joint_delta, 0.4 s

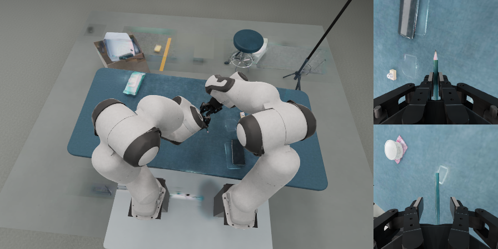R joints 43 6 -26 -138 46 132 -79, 433 -30 144, -15 47 -87, 24 -84 -49, 42. L joints -49 -5 9 -155 -74 164 147, 355 -36 140, 14 -48 -87, -25 83 -50, 7. Camera -185 33 1168, 46 3 -89, 8 -100 1

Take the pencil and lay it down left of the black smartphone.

R501513502508515504487501 L500503501502499498502493
